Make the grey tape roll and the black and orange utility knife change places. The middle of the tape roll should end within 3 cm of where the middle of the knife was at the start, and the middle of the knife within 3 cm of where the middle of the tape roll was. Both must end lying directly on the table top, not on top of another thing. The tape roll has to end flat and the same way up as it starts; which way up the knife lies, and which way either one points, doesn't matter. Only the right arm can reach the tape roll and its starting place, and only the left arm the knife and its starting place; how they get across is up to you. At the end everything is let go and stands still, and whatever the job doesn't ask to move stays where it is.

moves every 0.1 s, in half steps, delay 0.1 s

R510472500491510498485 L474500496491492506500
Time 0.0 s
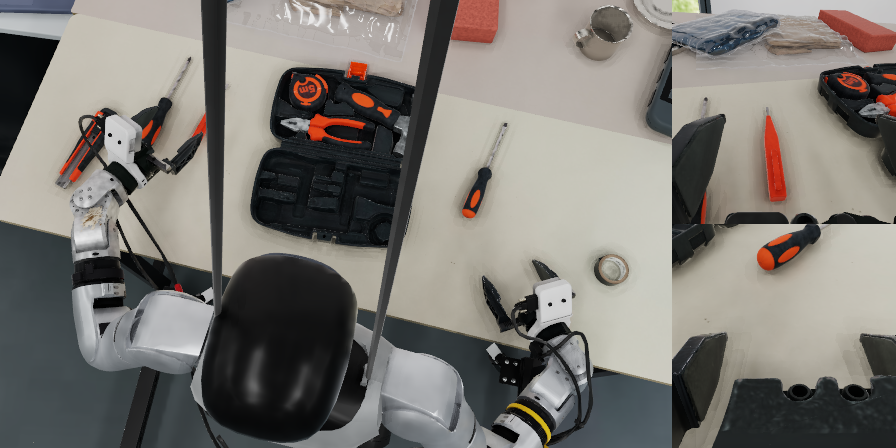C573 R566741306467538586594508532082e547710236 L441720358557518580582486445082e424710275

R520444499484518496485 L446500491482482511500
R517442504487516497491 L451494492484484510500
R531448507487520499500 L444492491482482509500
R550450502485524498500 L434492490476478512500
R569456497480526495500 L417494488471474517500
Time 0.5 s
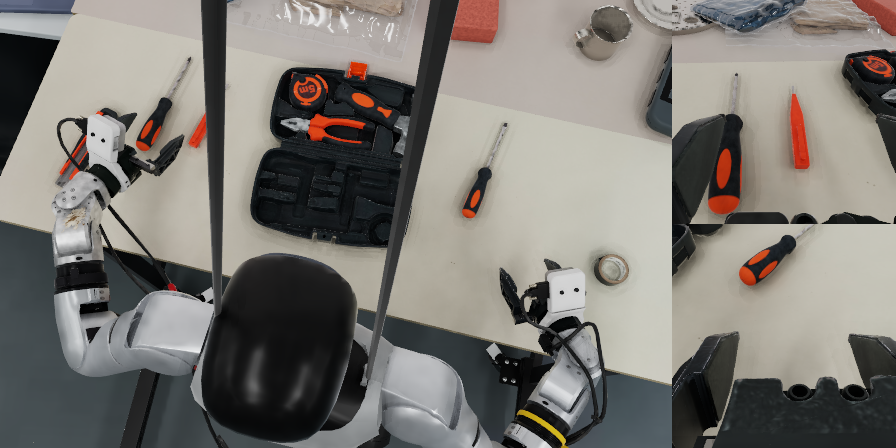C573 R573731306482552584598507517067e551704233 L428720356543537583590486459082e419704274

R575468496481526497500 L414494486471472517500
R581480493481528497500 L412494485471472517500
R584488492481530497500 L411496483469470516500
R558494492487520499500 L439496488480480509500
R552496493487518499500 L445500487481480507500
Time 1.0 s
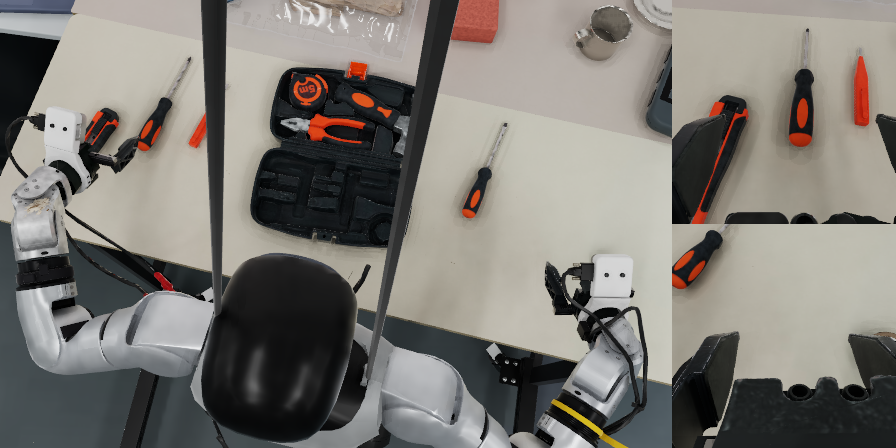C573 R588728305497563577600505500067e557698236 L413720353524556579597491477082e414697274

R550494494489518498500 L444498489483482508500
R552494495487518497500 L439496488482480511500
R535498493491512498500 L457496492487486507500
R532498494493510498500 L463498493489488507500
R530498495493510498500 L465498492491488506500
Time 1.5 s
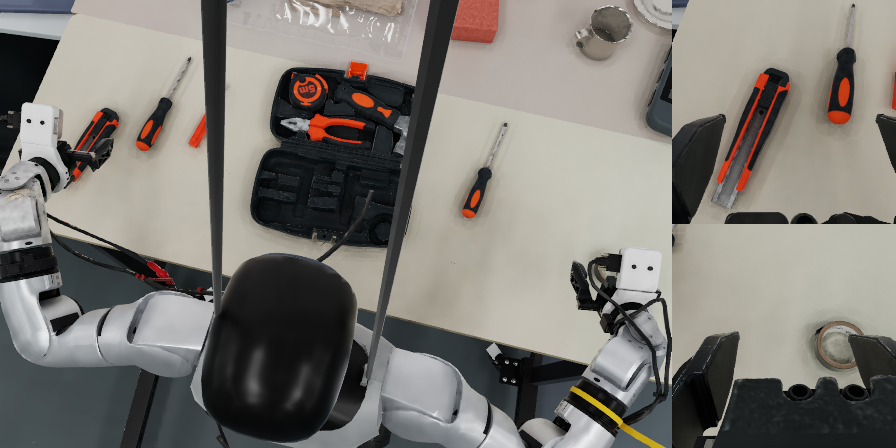C573 R596727304504569572599504490067e561695240 L404720351513566574599494488082e412693276

R532496496493510498500 L466496494492488508500
R528496497493508498500 L470494495493490506500
R524498496495508497500 L472494496493492506500
R524496496495508495500 L472494496493492506500
R522496497495508497500 L474494496493492506500
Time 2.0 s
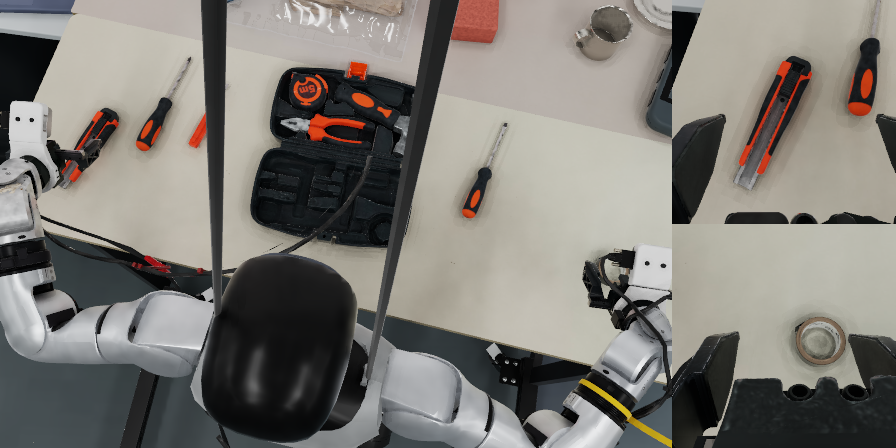C573 R600727303509572569599503485067e562693242 L400719350507570571600497493082e411690277

R524494498495506497500 L474496496493492506500
R518496498497504497500 L481498497495494505500
R512496497 L485498498
R506494501 L489498498
R506494501 L489496498
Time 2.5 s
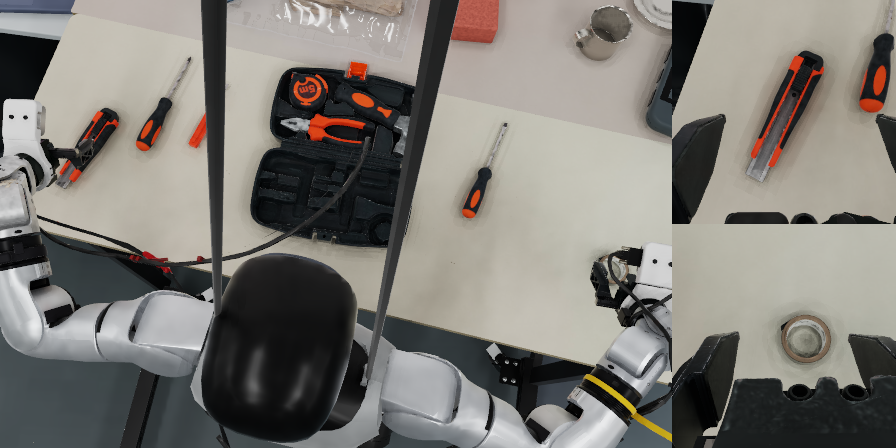C573 R602727303511573568599501483067e563693243 L398720350505572569600498495082e411689278

R506494501 L489496498
R506494501 L489496498
R504494501 L492496500
R502496501 L496496499
R502496501
hold
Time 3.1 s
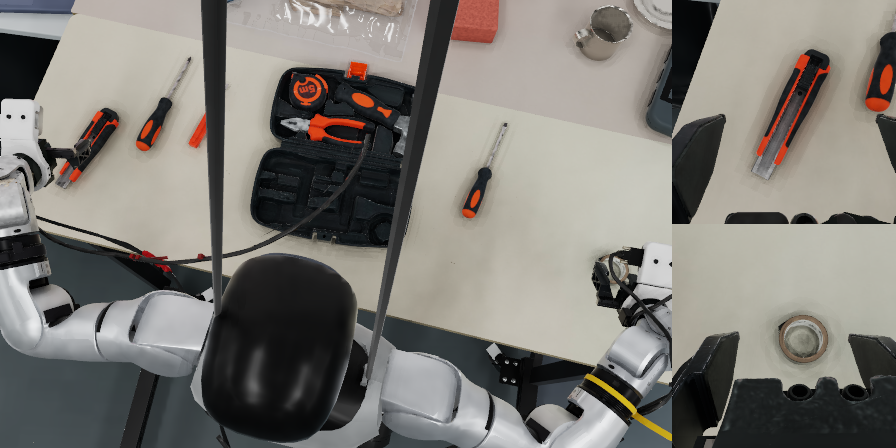C573 R603727303511573568598501483067e563693243 L397719349504572569600499496082e411689278

hold
hold
hold
R508516508 L502520518501510506476
R516530517 L507538535503522512476
R519548520 L509556547504530517486
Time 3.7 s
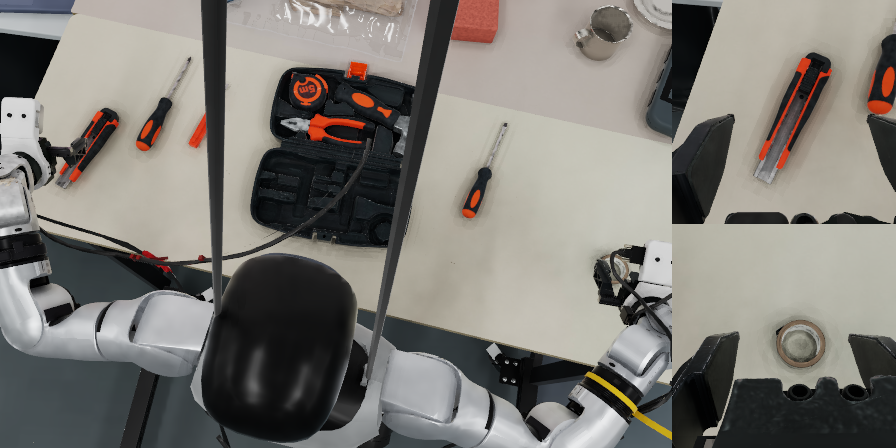C573 R605727305512571569598500483067e563693245 L397721353505571570600502491060e412690280

R516562515 L509562547503532520500
R508572506495500503500 L507576535500528518500
R504574499494500501500 L505590521498522515500
R501570498 L503596514498520515500
R500552500 L504570509498514511500
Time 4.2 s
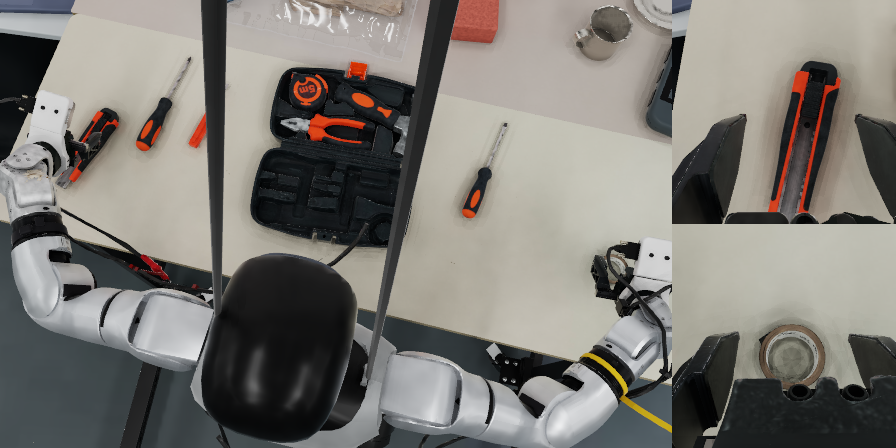C573 R607740308512572568598500482067e563697252 L399736361510569571595513473058e415694288

R498536499 L500550502498508507500
R496530499 L501538498497504503500
R494522501 L504526499
R494518501 L506518499
R492512500499498502466 L506510501498504500464
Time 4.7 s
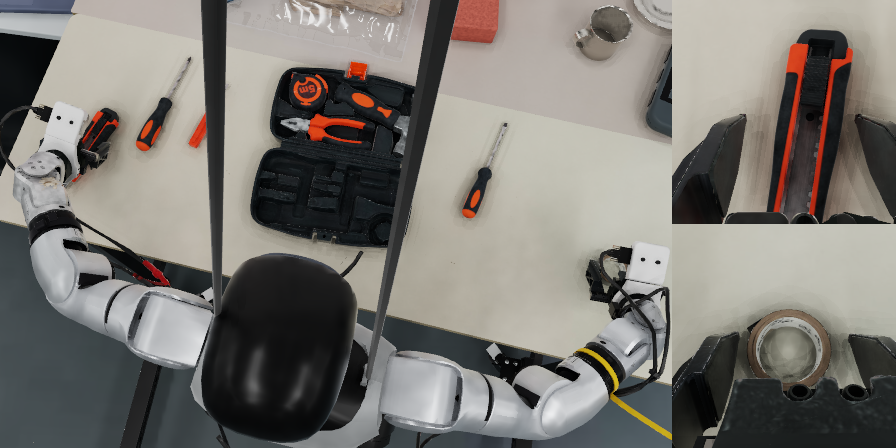C573 R608745308513572568598499482067e562699254 L398743361510570570594516471058e418697292

R492508502499498502466 L509506502500504500464
R492506502499498502480 L507506502500502500477
R492506502499498502488 L509504502500502498485
R492506502499498502488 L508504500500502498485
R494506501499498502488 L506506501500502498485
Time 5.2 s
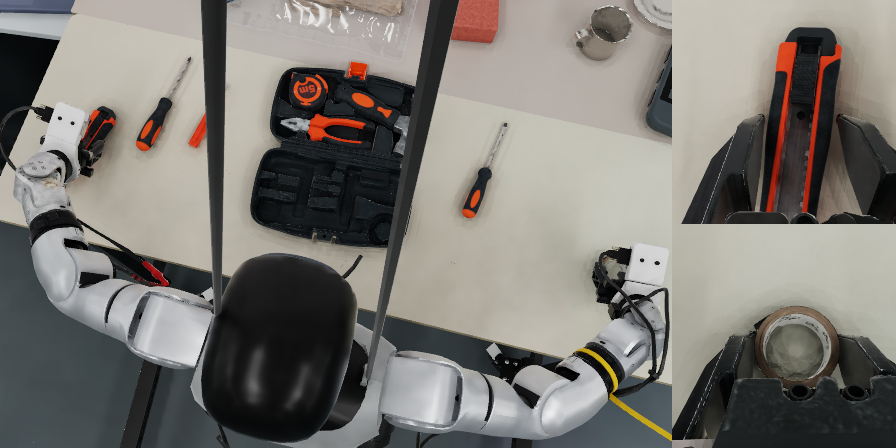C573 R608745308513573568598500482047e563699254 L398743362510570570594517470037e418696291

R490476502 L510476498
R488446501 L511446495
R474418504 L527416493
R463400515506500499490 L542396504506500499490
R466432514506500501490 L538426505505500497490
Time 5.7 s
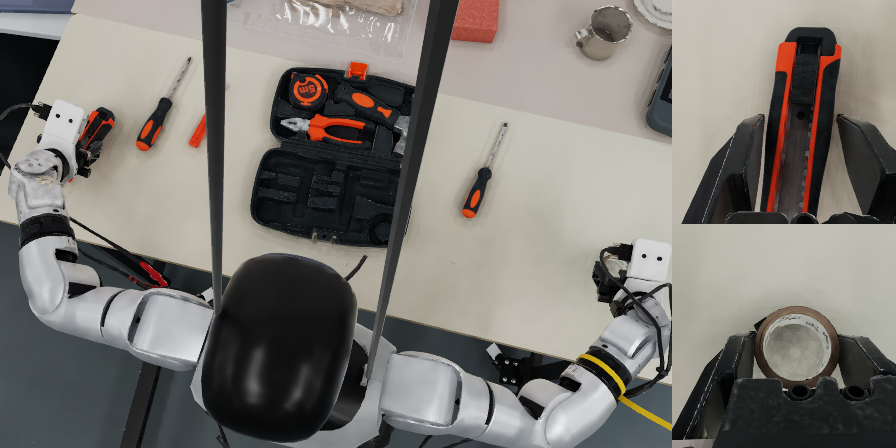C573 R602735307511575565599500483047e563697249 L403733359510573568593516468037e415694287

R485460514506500501490 L521454509508498498490
R500482508506502499490 L502476508506498499490
R505488503 L498484507
R505488503 L497486505
R504492501 L497486505
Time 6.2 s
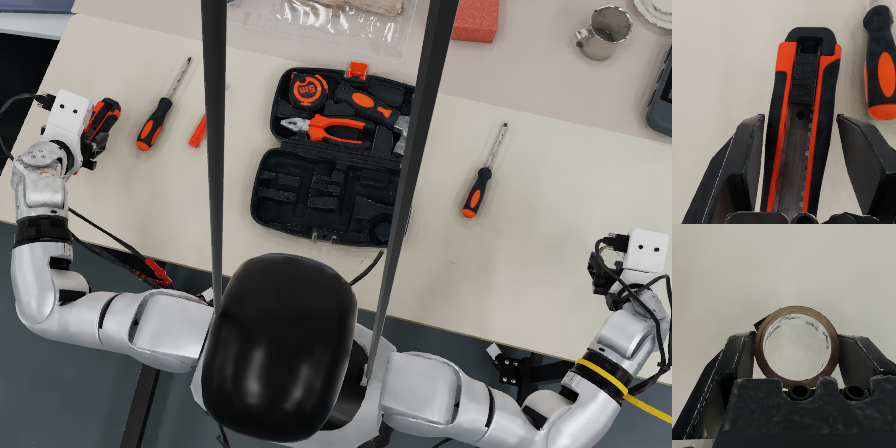C573 R601732308511574566599500483047e563695247 L405730359511572569594516468037e413692285

R504492501 L497488505
R502494501 L497492503
L499496502
hold
hold
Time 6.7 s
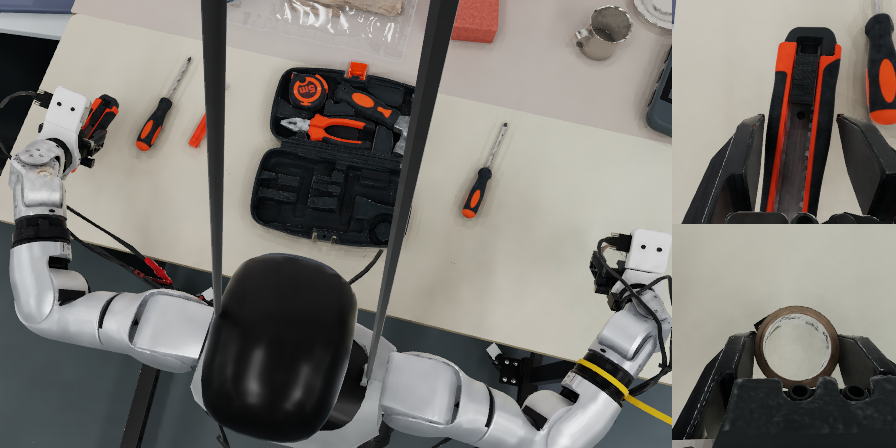C573 R602731308512573567598500483047e563695246 L404729360510571570594516469037e413692284

hold
R470500503500494500490 L530498497500508500490
R442500506500490500490 L560498493500516500490
R423498513502486501490 L580496491502520500490
R417498516502486501490 L586498489501522498490
R417496514502486501490 L585498487500522498490
R417498512500486500490 L586496489500522500490
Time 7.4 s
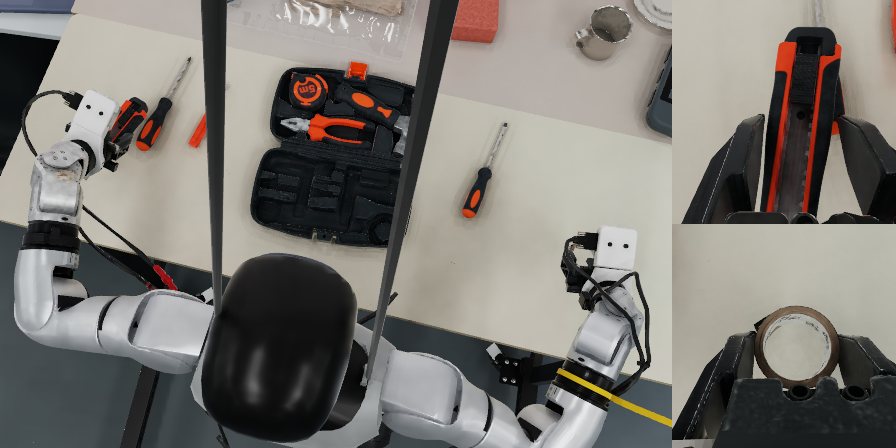C573 R585731310505573568600500493047e560698242 L421727358521570568588517455037e413693283

R416500510500486500490 L587502485498520500490
R416500510500486500490 L588504481498520500490
R416502508500486502490 L586504481498522499490
R413504507499486502490 L586504481498522499490
R411506507499486502490 L585504479498522499490
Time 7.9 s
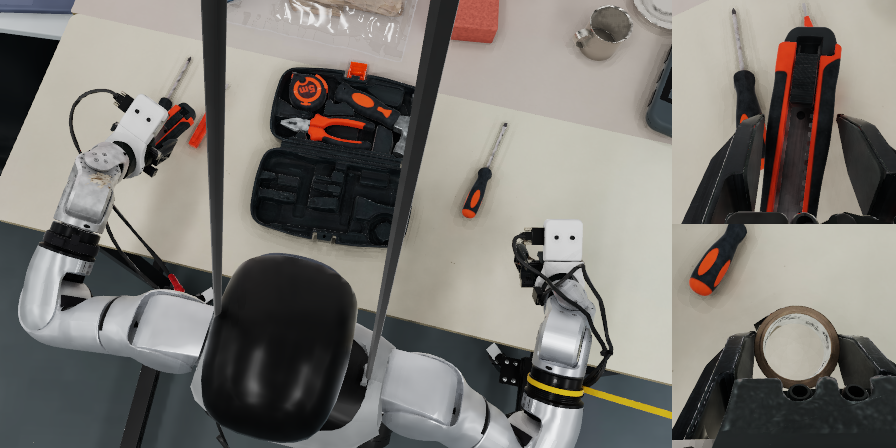C573 R570730313499572569600499502047e558702242 L437726356531570564580518443037e414694283

R414504509499486502490 L585504477498522499490
R413508507499486502490 L584506473498522500490
R411510505496484501490 L585508469498522500490
R411512505496484501490 L585508469498522500490
R423532505496486501490 L584508465498522499490
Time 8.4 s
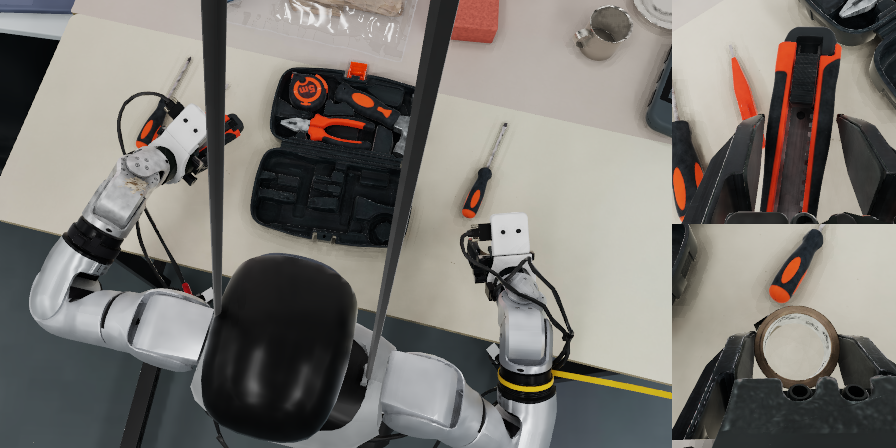C573 R552730315493572569599499512047e555707244 L455726351541570559569518430037e416696287

R436552501497488503490e489508488 L584506465498522499490
R447562503498488500490e491500480 L582508463496522501490
R467556506500492502490 L581508460496524501490
R481550505 L580510456496524501490
R492546502 L579512454496524501490
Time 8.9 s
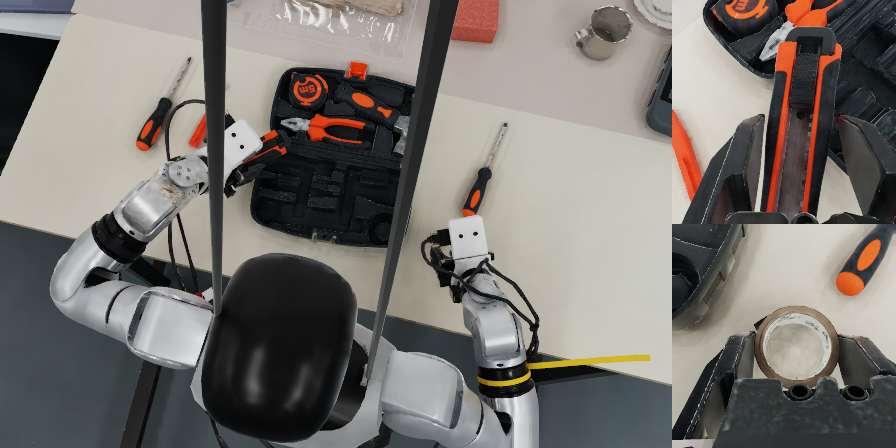C573 R543741315488573567598500518047e553709243 L472726345550570551557518420037e421700293

R492532502 L579510454496524501490
R492520502 L577510452497522503490
R492510500500500500517 L576510450497524503490
R494506499500500500517 L575510446499524502490e538514530
R494504499500500500512 L572510447499524502490e538508528
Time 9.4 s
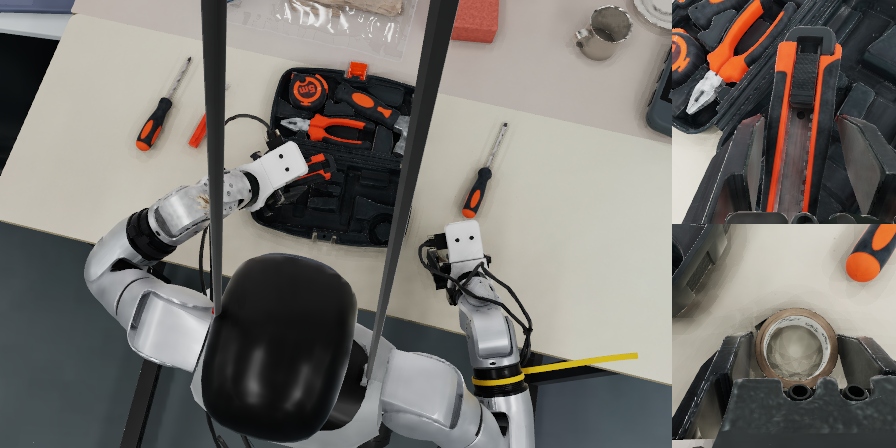C573 R543744316487573568598500518061e552709242 L488726337557570543543518412037e429704299

R499476494500496500500 L576510440496526501490
R502450489 L575510438496526501490
R504430484500494502500 L574508441498524500490
R519442483499490504500 L568508442499524502490
R539454482501484504500 L568510440499526504490e553504522
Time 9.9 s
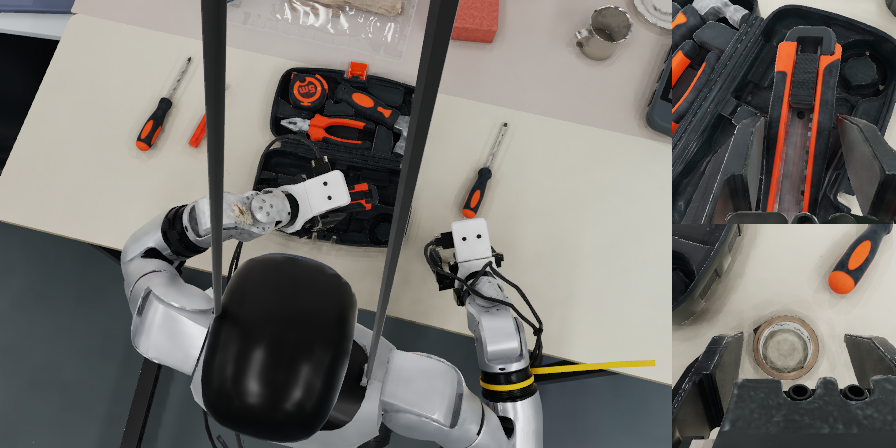C573 R545735314486573567598498521062e555705241 L504726326564570532528517406037e440707304

R551466483501484504500 L565510439499526504490e548498521
R554474487503486505500 L567510436499526502490
R562478493506488501500 L572508431498526499490
R566484492506488499500 L570506433500526500490
R564486493506488499500 L569508436500526502490
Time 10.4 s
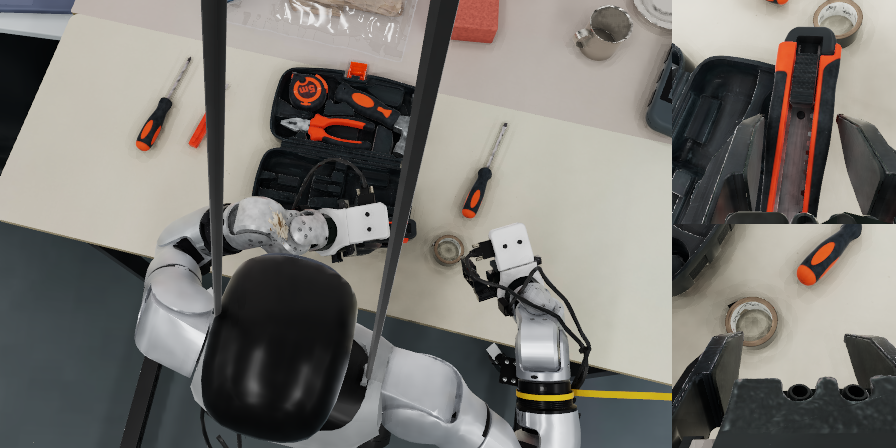C573 R556730309476572565594502533062e559696237 L518727314568571520511516402037e451707307

R561488489504488499500 L566506441503524503490e555484515
R559490490504490499500 L564508443503524503490e552478518
R557492488502490500500 L568506432498526500490
R553492489502490500500 L569508428498526500490
R549492490502492500500 L566508432500526500490
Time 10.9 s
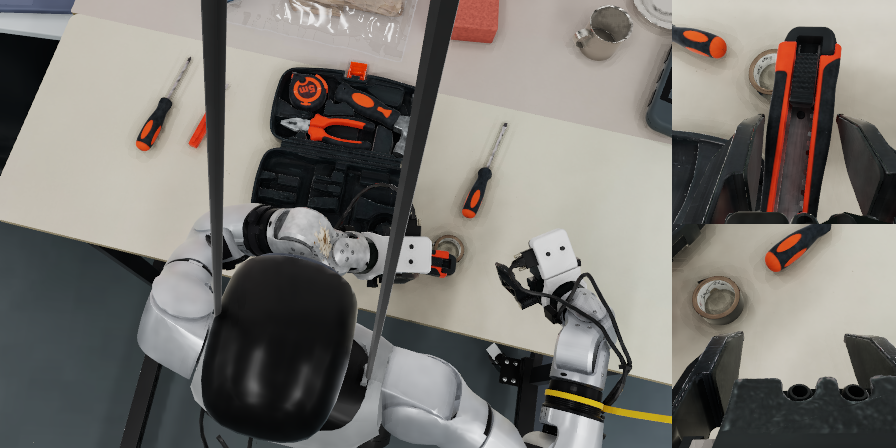C573 R567728307469571564591502542062e561692237 L532728302570571508495516401037e464705309

R547494489502492500500 L569506438502524500490e560474500
R543496490502492500500 L567506438502524500490e559472498
R540496488501492498500 L553534448500522500490
R538496489500494498500 L542558455500520498490
R538496489500494498500 L537572464503516497490
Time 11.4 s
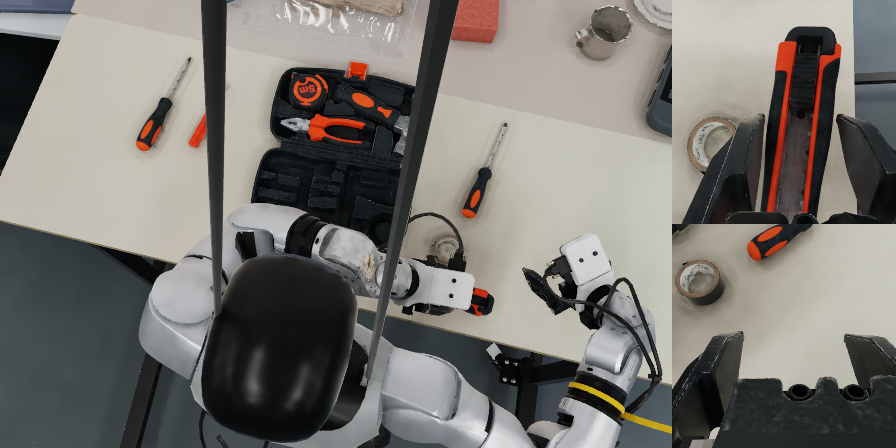C573 R576727305465570563588501548062e562691240 L544734293569572498481515403037e473701309

R529498493 L530550470503514497490
R522502490500496500500 L517534477503510497490
R518500491 L510524483503508497490
R519498493 L510514481503506495490
R517500494498498499500 L508506484503506497490
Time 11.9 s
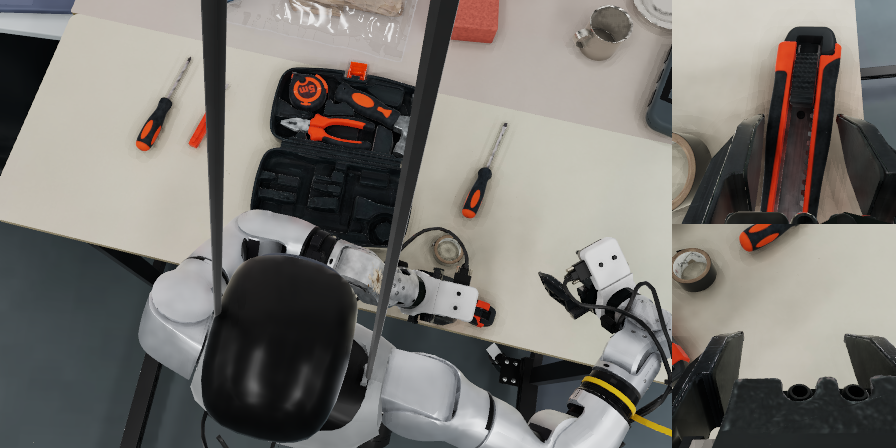C573 R581726304463569562586501551062e564691243 L547743291570571496478516404037e474703307

R512500497 L504502484502506500516
R508500498 L502502483502506500516
R505500497 L504500484502506500512
R503500497 L506496484
R504500499 L506496484
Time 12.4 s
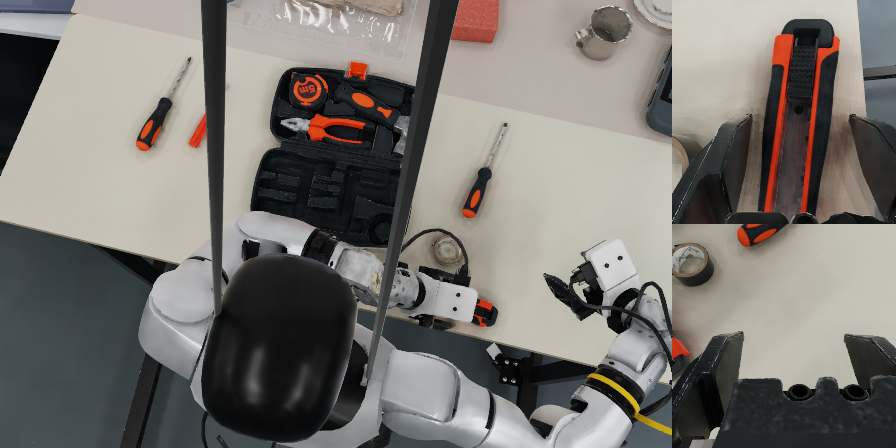C573 R581726304462570561586501551062e564691243 L547744290570572495477516404052e474703307

L503496489
L502498493
R485500487500490500500 L500468500500500500500
R467500475500480500500 L499438506499498502500
R463498476502478500500e497482478 L497434505495498503500
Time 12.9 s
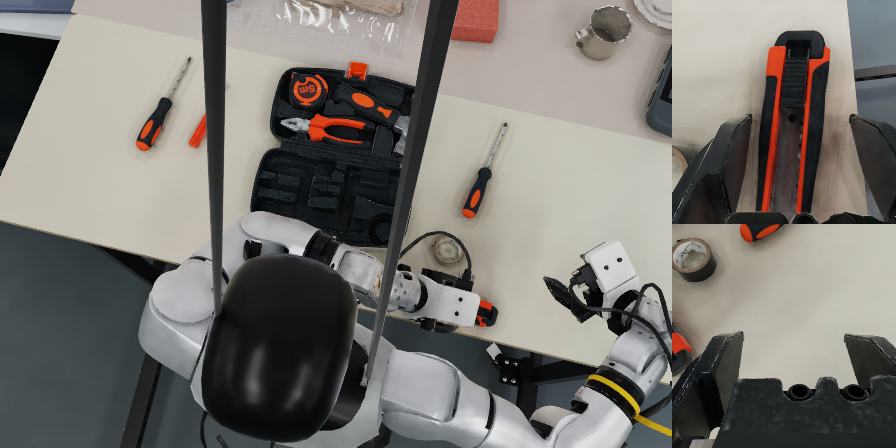C573 R580727301460571558583502555062e564690242 L548739290570571496476519405052e475702307

R456496474504476501500e496480474 L489448523489494507514
R445496470505472505500 L482458544488492509514
R437494468507466504500 L476468563486490512508
R439492468507466502500 L474480564484490512500
R460494479505478503500 L485490541487492507500
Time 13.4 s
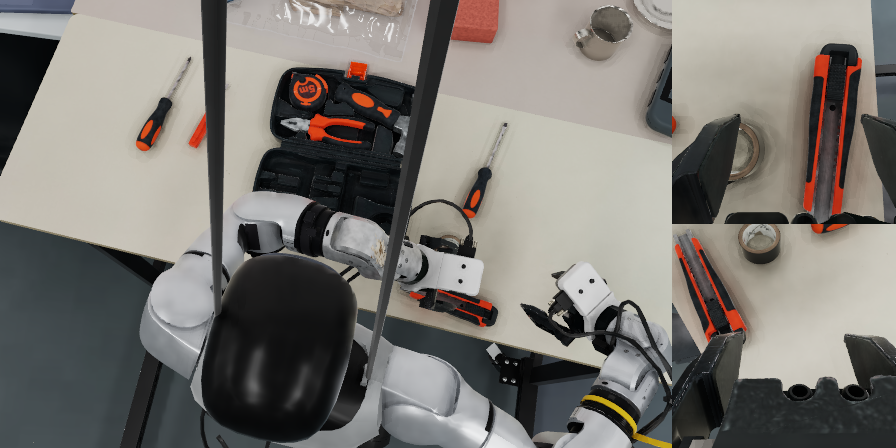C573 R569728293448571548569502572062e562687236 L544731301565576496481512403065e474696312

R465494482504480501500e497480486 L488492536489494505500
R466496479504480501500e499476488 L487494538489494507500
R459496477505480503500 L487492547491494506500
R473496490505488505500 L491494531493494504500
R478494493505490503500 L493494522494496501500
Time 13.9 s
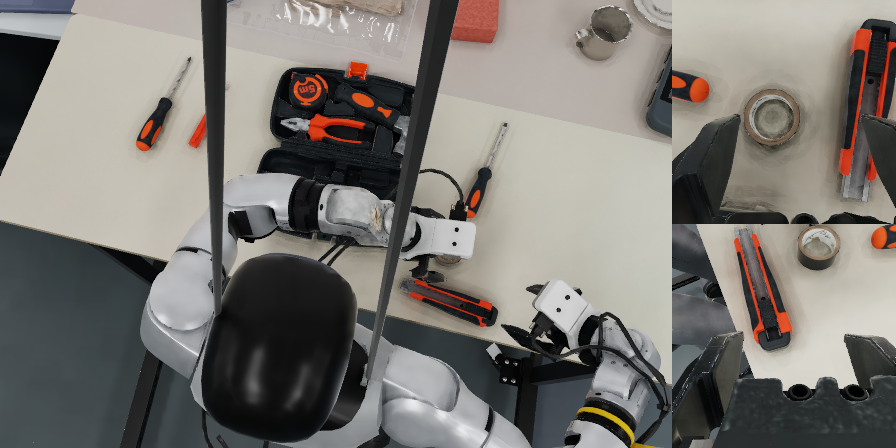C573 R562727288441571539557501582062e561683233 L541730308562578494484505401065e471692315

R481498490503492503500 L494494524494494501500
R479498489503492503500e501480496 L494494526494496501500
R483500490502494501500e501476498 L496492524494496501500
R484498492503494503500 L495492522
R484496496505496505500 L495494522497496503500
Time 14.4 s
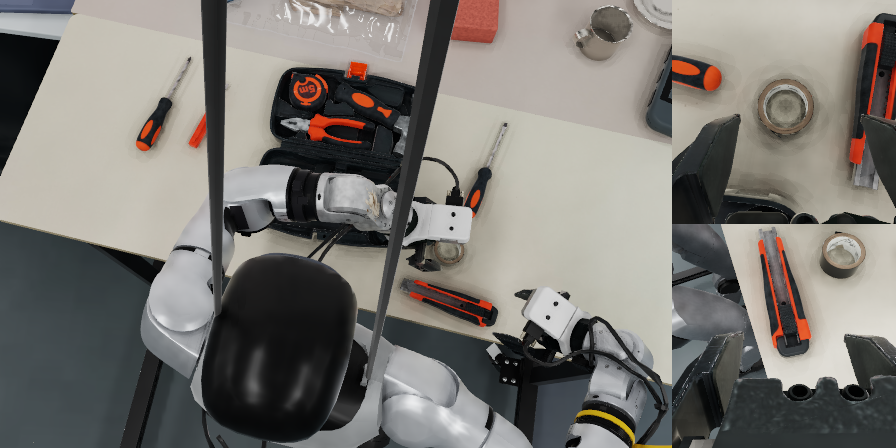C573 R558727286439571535550500587062e561681233 L539729312560580492485501401065e470690317

R486498493501496504500 L497494521
R485498491501496504500 L497494521498496500500
R491498496 L498496515
R496498499e502490501 L498496511
Re502490501 L500496508
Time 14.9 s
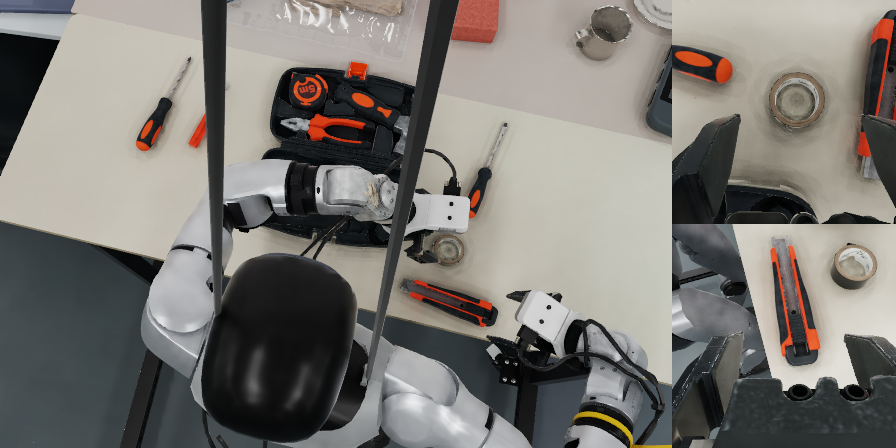C573 R556727285437571533546500589062e561680232 L539729314560580491486500401065e469689317

L500496508
R500498502501506504500 L500496508
R500498500501506504500 L500496508
L501498506
L501498504
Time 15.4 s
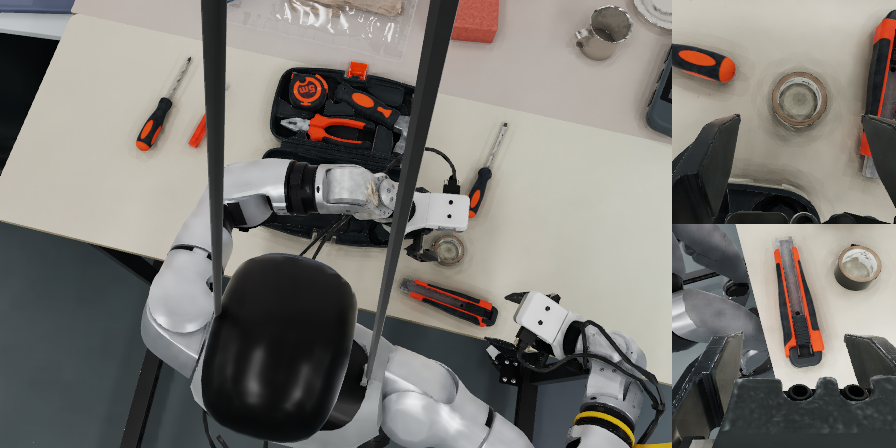C573 R556727285437570534548501588062e561679232 L539729315560580492487500401065e469689317

hold
hold
hold
R481518515500492500500 L515516494
R462534530500484500500 L530534488
R454542530498480499500 L533542490
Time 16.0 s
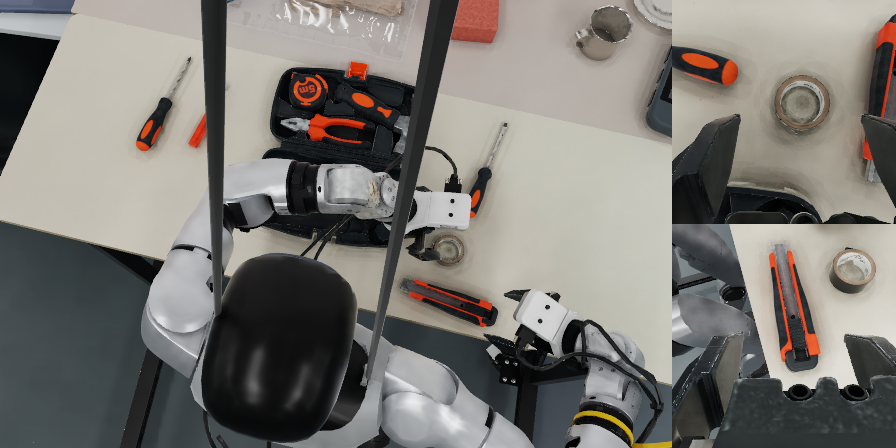C573 R553728289435568535546498589062e562681234 L541730314561579492487500401065e471690317

R461562516494484499500 L521552493
R467578508491486498500 L513560495
R472590505491486498500 L509568496
R482568494489490497500 L507548496
R493550487493492496500 L502534500
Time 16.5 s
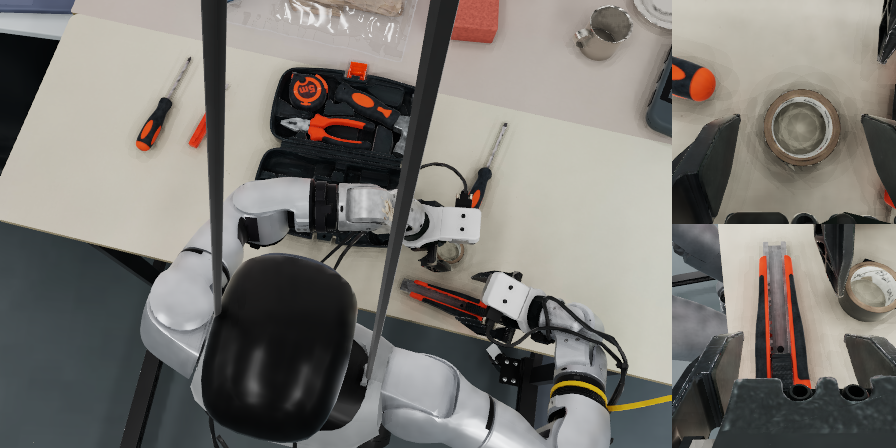C573 R546741294432568528538499592062e563690240 L545742313560579492488500401065e475694313

R499536486495494497500 L500526498
R499526494 L499522494
R499516494 L499516494
R499510494497496497461 L498510492499500502467
R499508494497496497461 L498508492499502502467
